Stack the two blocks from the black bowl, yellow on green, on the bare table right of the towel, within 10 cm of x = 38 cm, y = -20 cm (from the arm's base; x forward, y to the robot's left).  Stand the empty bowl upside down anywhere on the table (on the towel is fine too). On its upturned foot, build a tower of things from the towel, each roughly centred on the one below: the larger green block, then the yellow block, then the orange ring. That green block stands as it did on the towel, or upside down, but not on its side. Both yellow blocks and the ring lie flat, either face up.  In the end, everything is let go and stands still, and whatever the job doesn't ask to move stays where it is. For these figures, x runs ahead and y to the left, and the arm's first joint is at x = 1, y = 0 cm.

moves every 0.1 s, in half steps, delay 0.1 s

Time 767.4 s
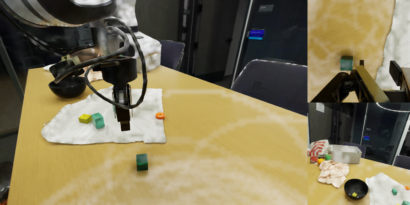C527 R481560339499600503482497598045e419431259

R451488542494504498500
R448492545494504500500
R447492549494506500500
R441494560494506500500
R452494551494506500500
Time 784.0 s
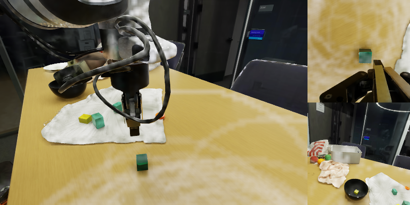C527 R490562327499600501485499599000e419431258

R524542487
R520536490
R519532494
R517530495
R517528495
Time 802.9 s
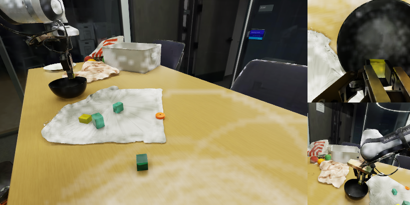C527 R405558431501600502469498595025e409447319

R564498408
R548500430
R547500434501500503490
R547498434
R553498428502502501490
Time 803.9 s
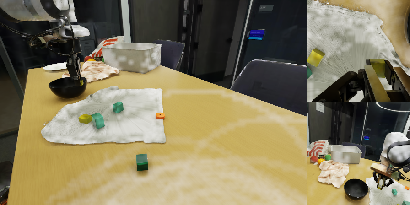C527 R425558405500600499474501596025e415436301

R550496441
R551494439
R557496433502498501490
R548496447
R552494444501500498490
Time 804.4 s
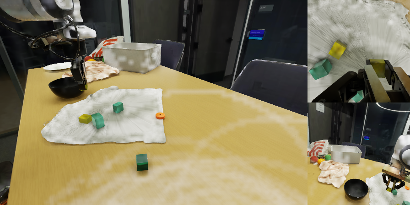C527 R435558392499600499476500597025e417433291

R554494443
R561494436
R555494447501498496490
R558494444
R561494441502498494490
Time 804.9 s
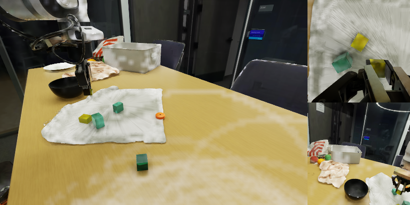C527 R443558382497600499478500598025e418431283

R568494435502498494490
R559494447502498494490
R562494443500496494490
R565494442500496494490
R572494434500496494490
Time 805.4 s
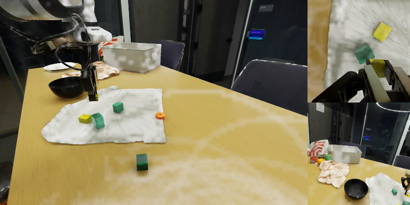C527 R452558370497600500480500598025e418430275

R561494447500496494490
R564492444500498494490
R565492442500498494490
R574492435500498494490
R564492446500496494490
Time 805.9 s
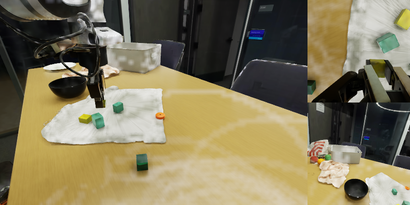C527 R461558358497600500482499598025e418430268

R567492443500496494490
R568492439500498494490
R575494431498498493490
R566494445498498493490
R569492442498498493490
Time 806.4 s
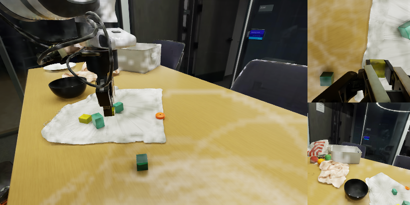C527 R471558347496600501484499599025e418430261

R570492440498498493490
R578492430498498493490
R567492441498498493490
R569500437496498492490
R571510436496496492490
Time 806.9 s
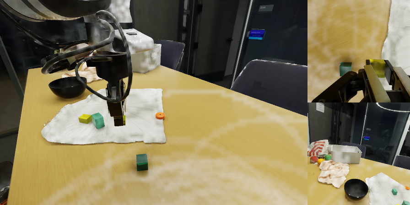C527 R480558336497600502486498599025e417431257

R574516435496496492490
R569530444496498492490
R558538455496498492490
R550544467494496494490
R545540475492496493490
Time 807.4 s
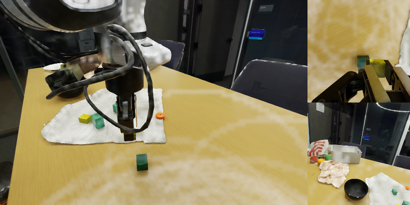C527 R486563327497600504487496599025e418431256

R542536483492494493490
R540532489492494493490
R537530490494496494490
R535526491493496495490
R532526492493496495490
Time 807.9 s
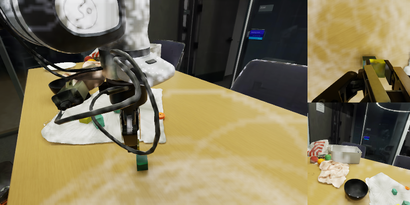C527 R488568325498600503487497599025e421431260

R531518496495496496490
R529518497495496496490
R528520499495496496490
R525516500495496496490
R525512502497496497490
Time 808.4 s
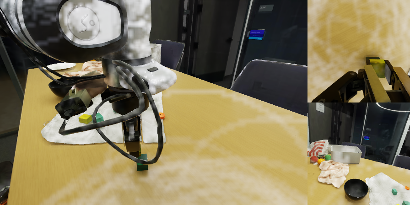C527 R489571324498600502487498599025e422431263

R525508502497496497490
R525506502
R524504504
R524504504
R524504504
R524504504
R524504504
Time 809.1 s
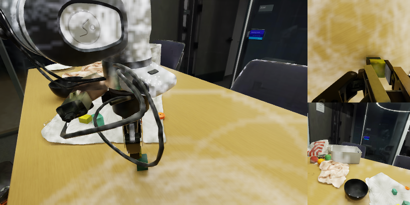C527 R489572324499600502486498599025e423431264

R522504504
R520502503
R514500503
R508500503
hold
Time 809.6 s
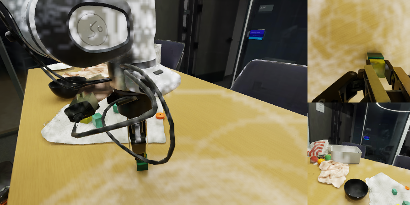C527 R492573324500600500485500599025e424431267

hold
R498496499
R498496499
R498496499
R498496499
R498496499
R496496499
R496496499
R496496499
R496496499
R496496499
R498502499
R499506502
R499510502
R499514502
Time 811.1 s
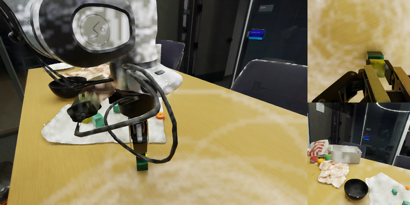C527 R492573324500600500485500599025e424431268

R500516500
R500516500
R500514500
R500512500
R499510502
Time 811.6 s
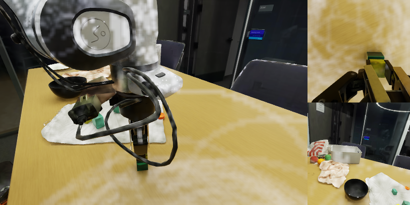C527 R493574325500600500485500599025e425431269

R499508502
R499508502
R500508500
R500508500500500500522
R500508500500500500522
R500508500500500500522
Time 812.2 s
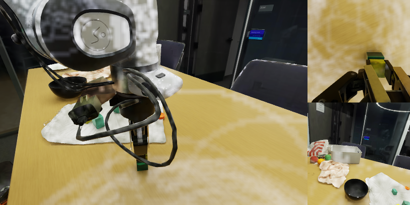C527 R492574325499600501485499599034e425431269

R500506500498500499514
R500506500
R500506500
R500506500
R500506500
R500506500
R500506500
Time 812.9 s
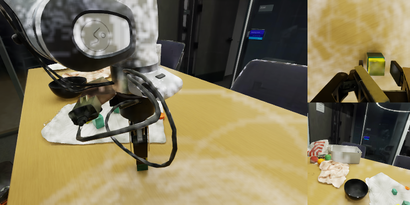C527 R492574324499600500485500599047e425431269

R502504501
hold
R502492501
R502482501
R499458504
R495436507501500498500
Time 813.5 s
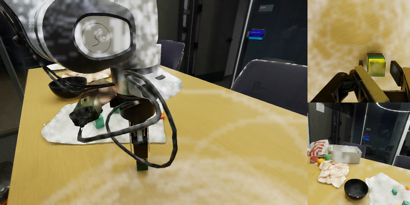C527 R493575325500600500485500599047e424431269

R473428522502500494510
R453426537504500489510
R444436538504502489506
R432454542505502487500
R426470542505502485500
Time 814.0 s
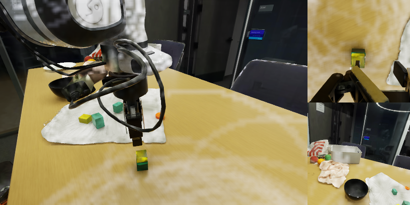C527 R487564335505600503483498598057e420430262

R423480545506502483500
R439486534505502485500
R440488538506502483500
R440488543506502483500
R435486553509500482500
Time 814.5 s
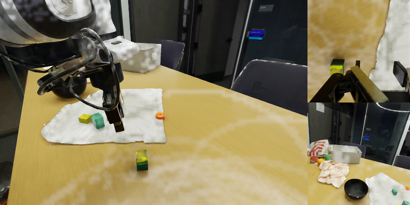C527 R476563344513599506481497598057e416430260

R445488542508500484500
R445488542508502484500
R444488544509502482500
R439486553509502480500
R450488540508502484500
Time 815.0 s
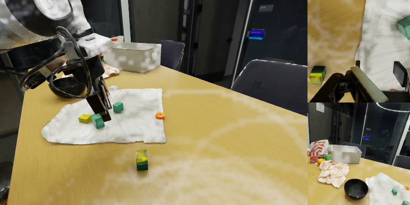C527 R465562355521597510479494598057e413430262

R451490542508502484500
R450492546508502484500
R445494555507500481500
R456496546506502483500
R458494553506502483500
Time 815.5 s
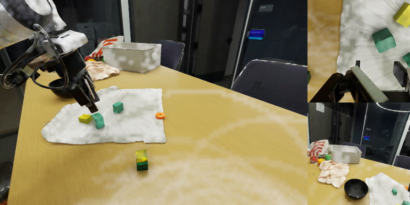C527 R453560364530594515477492597057e410430265

R460494560506502483500
R455492567507502481500
R468494554506502483500
R468494554504504482500
R467492556505504480500
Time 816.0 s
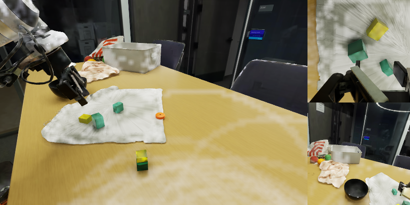C527 R441560376537591520474489596057e409430272

R460490566506504477500
R470490555505504480500
R465490558505504480500
R465490562505504479500
R458488570508502477500
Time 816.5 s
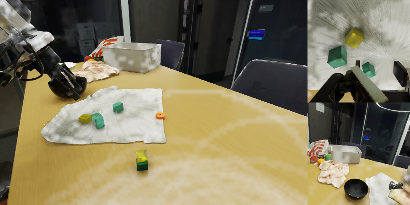C527 R432559385544587523473489596057e409430279

R466490560507502481500
R465490562507504481500
R464488566507504479500
R459486575510504478500
R467486565509502480500
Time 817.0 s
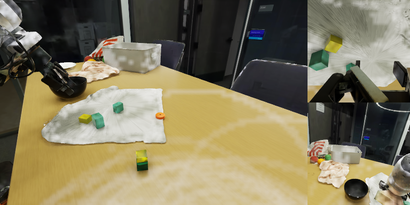C527 R422558395551582526470488595057e410432288

R463488568509502480500
R462486571509502480500
R461484575510502478500
R459486575512502479500
R465488568511504481500
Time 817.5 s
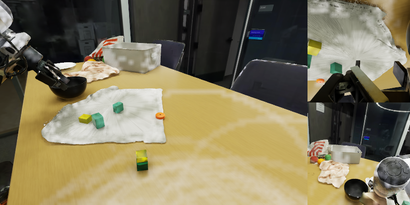C527 R412558405558576530467488594057e410435299

R472488560510504482500
R484486552509504486500
R490486545509504486500
R497486539508504488500
R499484534508504488500
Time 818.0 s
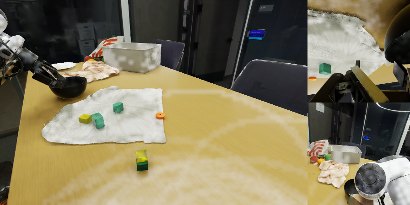C527 R405559412561573531467488594057e409439307

R499484532510502489500
R500482530510502489500
R504480525510502491500
R505484523510504491500
R507486522510504491500
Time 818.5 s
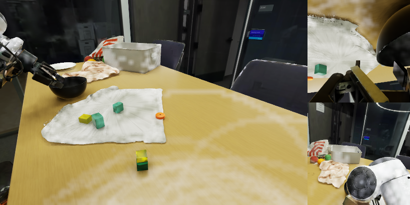C527 R403560415562571532466488593057e409441311

R508486520508504490500
R511484517507504492500
R513480517509504493500
R514476515509504493500
R514474514509502493500
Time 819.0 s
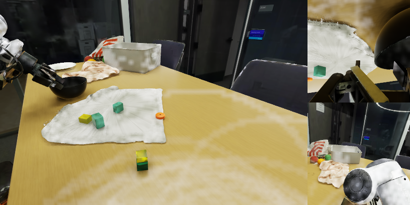C527 R402562416563571531467488594057e408443313

R514474514509502493500
R514474514509502493500
R514474514509502493500
R514474514509502493500
R515474512509504493500
R512478508506504494500
R509484505504502495500
R505488504
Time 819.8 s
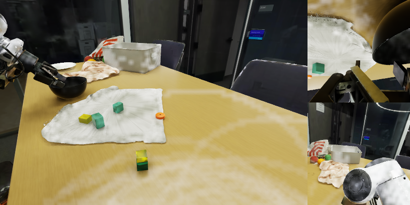C527 R404560417565569533467487593057e408443313

R504488501
R504490501
R504490501
R504490501
R504490501
R504490501
R502492501
R502492501
R500494500
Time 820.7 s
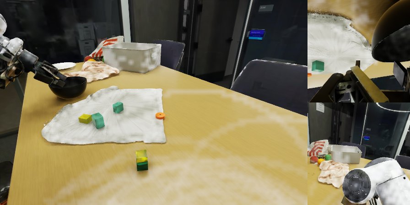C527 R404559417566568533467487593057e408443313

R502496501
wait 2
R504504499
R508510501
R510528501
R513544500
R511554500
R509558499
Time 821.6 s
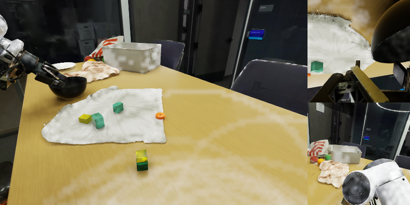C527 R405563417567567533467486593057e409444315

R504546499
R501534503
R501520504
R500512506
R500508506
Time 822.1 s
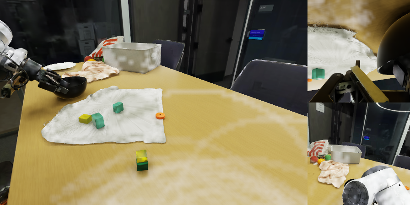C527 R406567417567567533467487594057e409446318

R500508506
R501508504501500503460
R501508504499500502460
R499508504499500502460
R499508504499498504460
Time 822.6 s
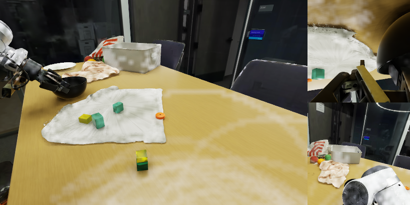C527 R406567417567567533467486594033e409446318

R499508504499498504467
R499506504499498502477
R499506504499498502486
R499508502499498504493
R499508502499498504493
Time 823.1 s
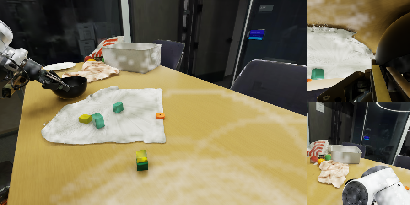C527 R406567417567567533467486594008e409446318

R499508502499498504493
R499508502
R499508502
R499508502
R499506502
R500494500496498501493
R500482500492498499493
R506458496481494493493
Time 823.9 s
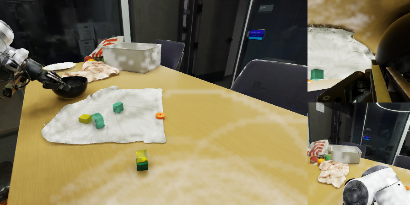C527 R406567418566567533466487593008e409446318

R511436493470492487493
R522422485460492482493
R529414476453490477493
R531418471449490476493
R530426468445490474493
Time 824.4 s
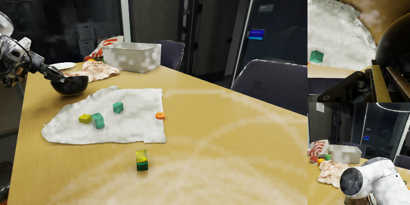C527 R410558418571566525460509591008e409445317

R528432468445490474493
R525436471443490476493
R524442474443490476493
R523446478442490478493
R519452483442490478493
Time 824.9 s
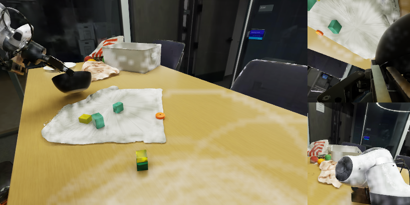C527 R417547415580558512457542580008e407445317

R518458485442492478493
R517460489442492478493
R515460493442492478493
R516460497443492476493
R516460502444490474493
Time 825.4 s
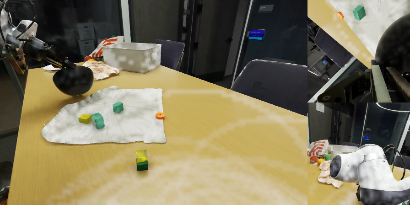C527 R421542414587549501460571558008e406449321

R517460506444490474493
R516462508444490472493
R516464510444490472493
R514466509444490472493
R511468510444490472493
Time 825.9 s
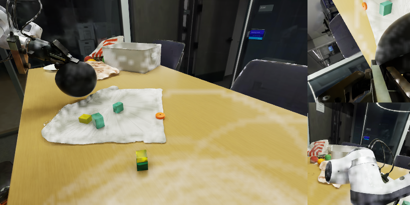C527 R424537415594533496469590530008e403454326

R509470510444490472493
R507472509444490472493
R507474509444490472493
R507476509444492472493
R508476507446492473493
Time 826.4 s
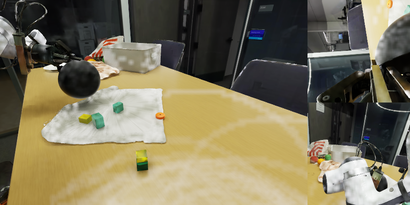C527 R427536418599517497483599497008e400459331

R506480506446492473493
R506480506446492473493
R505484504447492471493
R506486502445490470493
R507494498447490471493
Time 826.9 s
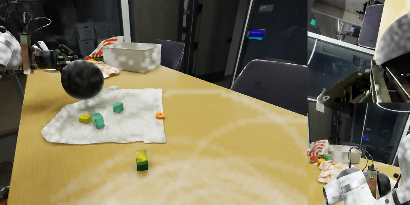C527 R428537420600502502499594466008e398464334

R506502494450490472493
R505506491462494476493
R501506490472498482493
R499504491482500485493
R499502491489502490493
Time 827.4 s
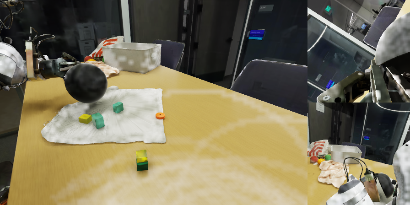C527 R430543421599493508511584447008e397467336

R498502493493502491493
R498502493494502492493
R498494495496502492493
R498494495496504494493
R498494495498504495493
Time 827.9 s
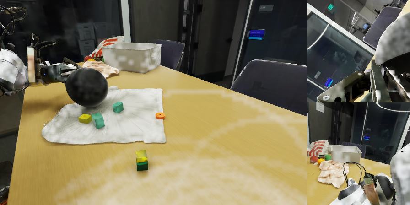C527 R430547420599491509512583445008e396470338

R497496497499504496493
R497498497499504496493
R497500497499504496493
R496498499500504494493
R496496499502504494493
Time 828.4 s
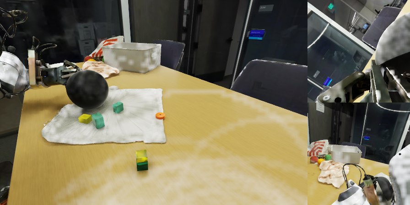C527 R430549420599491509513582444008e396471338

R496492499502504494493
R497490497
R497490497
R499490497
R499488497
R499488497
R497488497
R497490497
R497490497
R497490497
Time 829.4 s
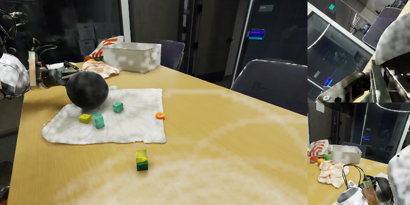C527 R430550420599490509513582444008e395472339

R497490497
R499490497
R499490497
R499492497
R499494497
